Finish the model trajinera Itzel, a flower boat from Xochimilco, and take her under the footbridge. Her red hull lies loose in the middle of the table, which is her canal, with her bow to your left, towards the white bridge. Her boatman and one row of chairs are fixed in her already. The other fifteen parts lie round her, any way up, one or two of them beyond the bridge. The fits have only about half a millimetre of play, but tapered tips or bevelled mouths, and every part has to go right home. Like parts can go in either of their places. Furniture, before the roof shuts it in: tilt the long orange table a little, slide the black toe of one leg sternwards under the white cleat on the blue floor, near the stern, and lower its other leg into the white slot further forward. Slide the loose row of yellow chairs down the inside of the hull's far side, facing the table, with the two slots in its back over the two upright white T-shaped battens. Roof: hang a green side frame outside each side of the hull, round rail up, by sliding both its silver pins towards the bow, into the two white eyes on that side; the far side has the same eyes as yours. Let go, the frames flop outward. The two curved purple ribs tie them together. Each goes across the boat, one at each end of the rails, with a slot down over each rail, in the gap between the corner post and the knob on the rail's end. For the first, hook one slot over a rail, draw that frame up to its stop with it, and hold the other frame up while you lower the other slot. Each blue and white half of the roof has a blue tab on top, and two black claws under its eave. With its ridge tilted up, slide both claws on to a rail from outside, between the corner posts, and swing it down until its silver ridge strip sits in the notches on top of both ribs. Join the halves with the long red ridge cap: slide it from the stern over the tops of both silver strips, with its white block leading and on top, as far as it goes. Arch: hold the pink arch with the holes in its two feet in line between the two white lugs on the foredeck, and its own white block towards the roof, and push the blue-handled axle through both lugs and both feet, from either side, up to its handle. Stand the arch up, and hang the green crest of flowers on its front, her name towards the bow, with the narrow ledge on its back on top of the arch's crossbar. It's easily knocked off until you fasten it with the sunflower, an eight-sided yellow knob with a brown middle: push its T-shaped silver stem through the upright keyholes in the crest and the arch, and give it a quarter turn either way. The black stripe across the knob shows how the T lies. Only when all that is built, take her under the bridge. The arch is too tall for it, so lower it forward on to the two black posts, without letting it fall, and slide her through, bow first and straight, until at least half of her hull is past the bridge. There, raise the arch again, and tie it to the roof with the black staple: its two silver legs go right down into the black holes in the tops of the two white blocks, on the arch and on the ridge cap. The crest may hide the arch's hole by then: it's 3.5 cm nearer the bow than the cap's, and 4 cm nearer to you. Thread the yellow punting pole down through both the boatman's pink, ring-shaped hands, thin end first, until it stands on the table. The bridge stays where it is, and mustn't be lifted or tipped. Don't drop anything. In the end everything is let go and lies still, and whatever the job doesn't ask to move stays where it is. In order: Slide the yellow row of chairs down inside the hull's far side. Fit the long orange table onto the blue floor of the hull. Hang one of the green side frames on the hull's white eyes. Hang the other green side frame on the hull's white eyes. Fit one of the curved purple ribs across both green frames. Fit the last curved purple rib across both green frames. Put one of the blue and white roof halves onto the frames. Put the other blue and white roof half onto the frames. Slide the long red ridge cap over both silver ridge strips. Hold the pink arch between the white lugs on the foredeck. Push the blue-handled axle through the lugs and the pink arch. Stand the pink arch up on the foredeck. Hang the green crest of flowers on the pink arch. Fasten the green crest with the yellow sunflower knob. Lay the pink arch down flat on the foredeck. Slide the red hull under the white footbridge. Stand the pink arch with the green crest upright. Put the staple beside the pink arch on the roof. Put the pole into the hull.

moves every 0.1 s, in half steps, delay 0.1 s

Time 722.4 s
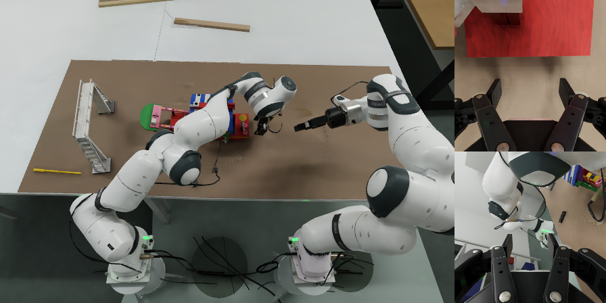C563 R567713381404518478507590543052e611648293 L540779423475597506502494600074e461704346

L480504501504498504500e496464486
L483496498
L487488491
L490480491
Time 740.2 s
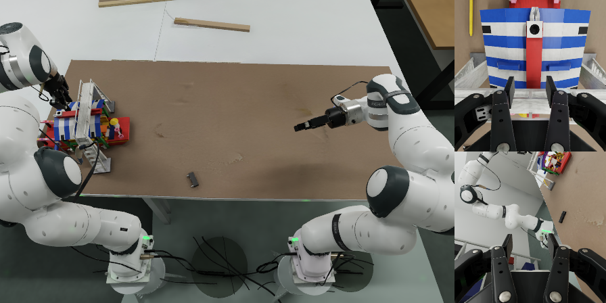C563 R567713381404518478507590543052e611648293 L349723410498600497487503599043e393648300

L491524508507502495500
L492524509507502495500
L493526507507502495500
L495528506507502495500
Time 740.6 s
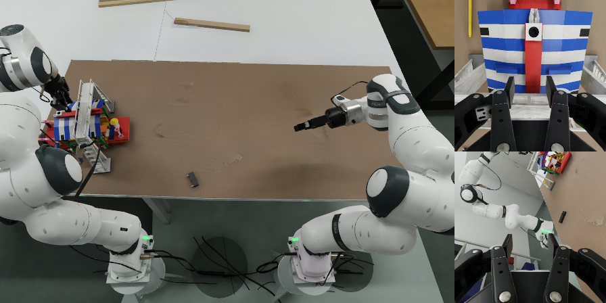C563 R567713381404518478507590543052e611648293 L348725410498600496486504599043e393648301

L495524506507504495500
L495518506507504495500
L495512506507502495500
L495510506507502495500
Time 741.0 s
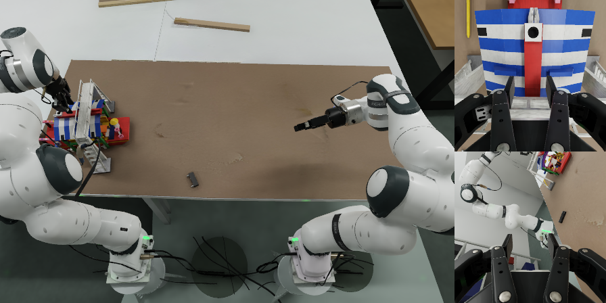C563 R567713381404518478507590543052e611648293 L348727410498600496487504599043e393648301

L495510506507502495500
L493510505507502495500
L495508503505502497500
L497504500
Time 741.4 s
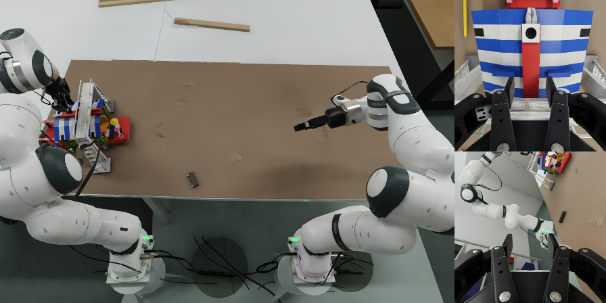C563 R567713381404518478507590543052e611648293 L348728411500600498487502599043e393648301

hold
hold
hold
L504498498
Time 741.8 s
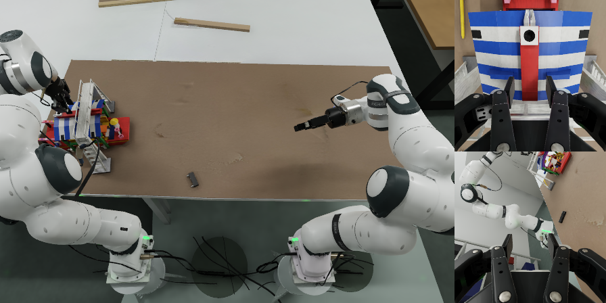C563 R567713381404518478507590543052e611648293 L347729411500600499488501599043e393648301

L504498498
L504498498
L503498497
hold
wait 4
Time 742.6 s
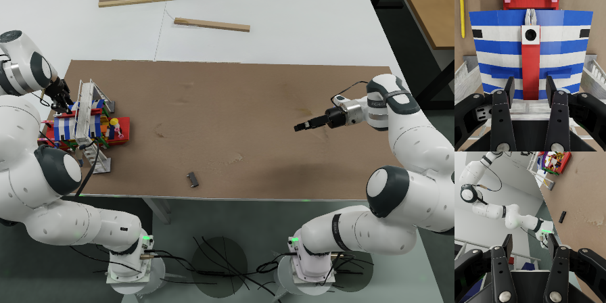C563 R567713381404518478507590543052e611648293 L348728411501600499488501599043e393648300

hold
L500512503
L500520503
L499522501
L499524501
L497522503
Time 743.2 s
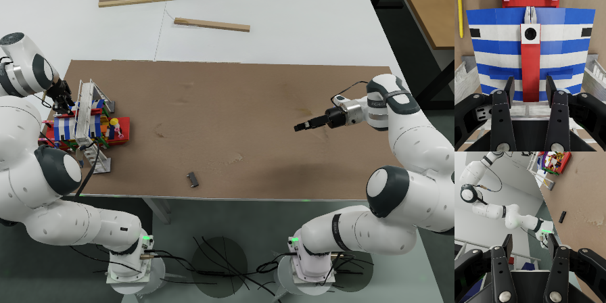C563 R567713381404518478507590543052e611648293 L348731411501600499488501599043e393648300

L496522502
L496522502
L495522503
L495522503
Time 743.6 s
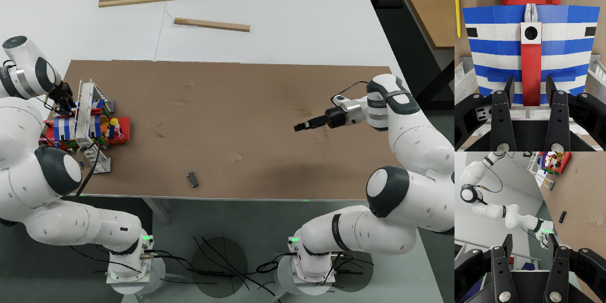C563 R567713381404518478507590543052e611648293 L349733411501600500488501599043e393648300

L492518503
L492512503
L492508503
L490506505
